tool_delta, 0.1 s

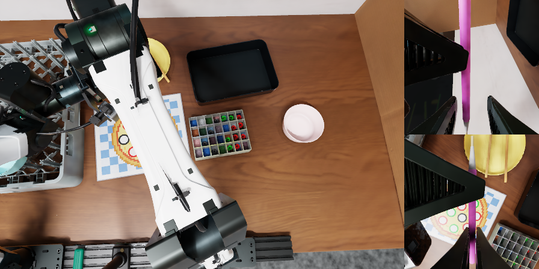R -139 457 241, -18 95 27, 83 0 55, 6. L -171 467 283, 87 3 49, -10 99 13, 30. Camera 699, 2 96 27, 100 -2 0

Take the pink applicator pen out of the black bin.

R500500500500500500494 L500500500500500500496
